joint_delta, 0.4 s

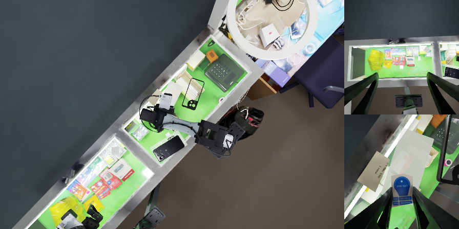R joints 26 114 76 -49 26 80, 363 -215 29, 24 -38 -89, -81 -58 3, 43. L joints 12 76 99 -83 6 12, 276 350 311, 50 0 -87, -3 -100 -1, 98. Camera 269 -172 1321, 3 -3 -100, -72 -69 0

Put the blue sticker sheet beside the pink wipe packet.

R502464503473506497488 L500500500500500500501
